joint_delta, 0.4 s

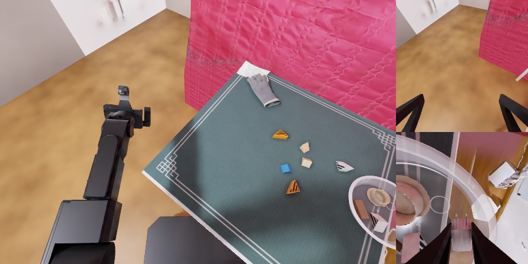R joints 9 56 9 -39 -67 17 50, 263 -675 31, 1 -1 -100, -44 -90 0, 25. L joints 7 -7 -1 85 0 0 -35, 612 261 149, 84 8 -54, 1 -99 -14, 99. Torso joints 22. Base. Camera 218 26 667, 50 -1 -87, -1 -100 1

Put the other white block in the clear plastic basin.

R495500502508500508499513
